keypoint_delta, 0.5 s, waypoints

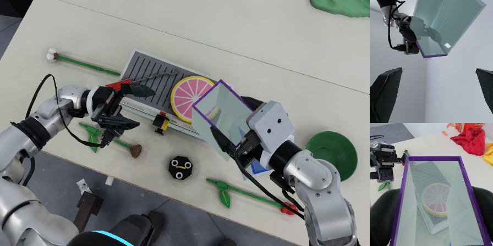R 74 547 162, -65 36 67, 72 1 69, 68. L -80 625 201, 93 -31 -20, 31 38 87, 77. Camera 827, 0 96 26, 100 0 0

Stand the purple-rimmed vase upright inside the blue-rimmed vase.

R540509473588501588550501503 L512516485494503523500452574
